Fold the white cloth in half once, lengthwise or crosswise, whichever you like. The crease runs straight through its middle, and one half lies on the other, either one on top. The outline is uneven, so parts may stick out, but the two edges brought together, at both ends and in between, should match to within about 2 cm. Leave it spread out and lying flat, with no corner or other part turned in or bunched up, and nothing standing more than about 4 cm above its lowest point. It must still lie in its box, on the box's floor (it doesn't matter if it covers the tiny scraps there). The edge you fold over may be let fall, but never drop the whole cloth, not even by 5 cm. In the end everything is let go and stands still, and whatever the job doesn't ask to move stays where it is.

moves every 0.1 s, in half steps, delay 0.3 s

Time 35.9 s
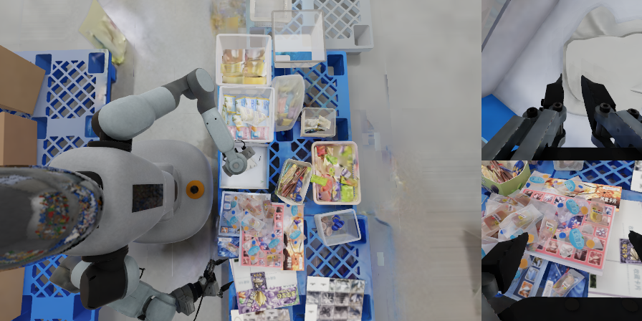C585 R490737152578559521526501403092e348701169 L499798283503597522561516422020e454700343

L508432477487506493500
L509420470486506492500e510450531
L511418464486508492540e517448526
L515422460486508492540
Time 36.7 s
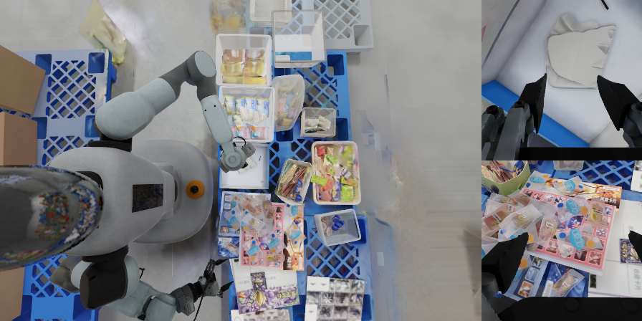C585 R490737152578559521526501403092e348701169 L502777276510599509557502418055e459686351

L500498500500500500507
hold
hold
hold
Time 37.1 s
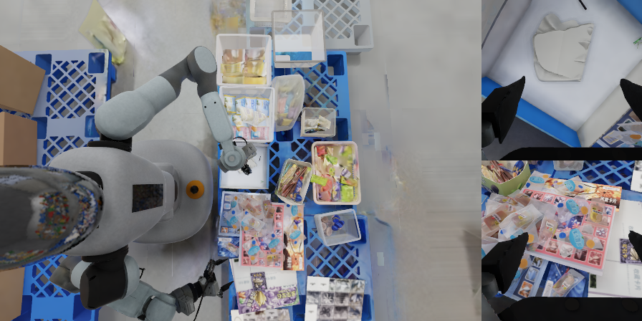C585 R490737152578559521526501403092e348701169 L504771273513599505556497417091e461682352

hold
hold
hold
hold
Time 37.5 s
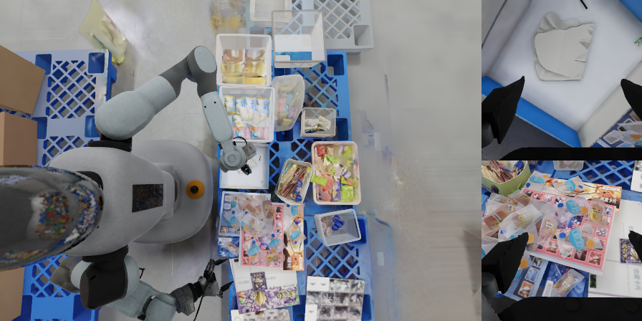C585 R490737152578559521526501403092e348701169 L503772273513599505556497417091e461682352

hold
hold
hold
hold
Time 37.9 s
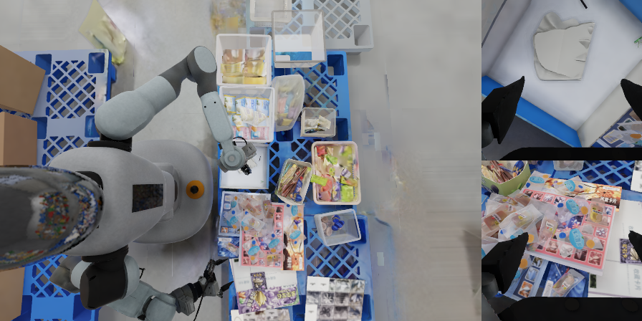C585 R490737152578559521526501403092e348701169 L503772272512599505556497417091e461682352

hold
hold
hold
hold
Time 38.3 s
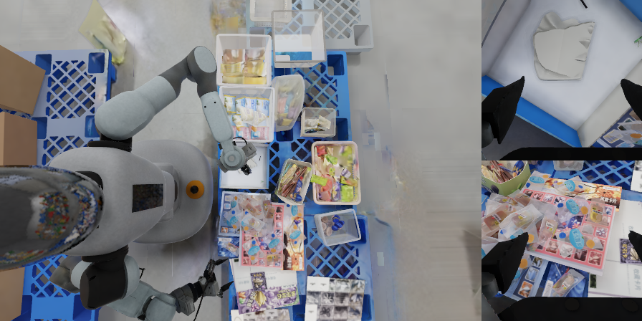C585 R490737152578559521526501403092e348701169 L503772272512599504556497417091e461682352

done
